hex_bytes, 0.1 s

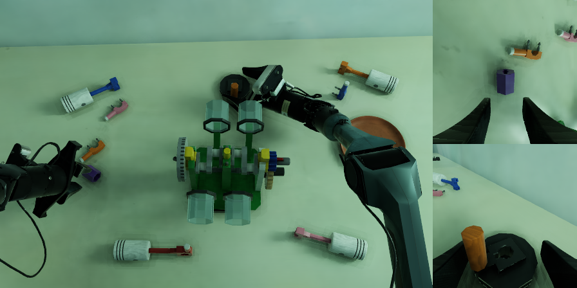R 43 827 567, -81 24 54, 55 -1 83, 86. L -297 791 312, 28 87 41, 50 -50 71, 39. Camera 855, -1 90 44, 100 1 0

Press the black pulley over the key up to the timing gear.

7FF80680A8008008002218008008008008008009CD
